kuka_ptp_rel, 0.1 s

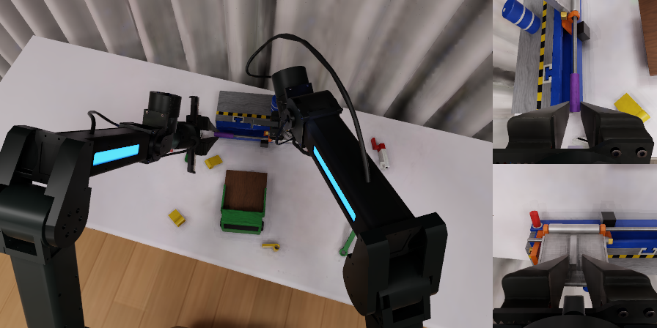R joints 25 142 121 -47 9 19, 521 -21 109, 40 4 -91, -9 100 0, 14. L joints -3 129 73 4 26 -97, 504 153 56, 52 -46 -72, -83 -8 -54, 12. Camera 149 6 763, 38 7 -92, 20 -98 0

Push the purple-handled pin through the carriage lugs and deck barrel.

R: PTP_REL {A1 -0.03, A2 0.04, A3 0.16, A4 -0.10, A5 -0.01, A6 -0.03}
R: GRIP(13.5)
L: PTP_REL {A1 -0.35, A2 0.08, A3 0.10, A4 0.10, A5 -0.20, A6 -0.29}
L: GRIP(0.0)
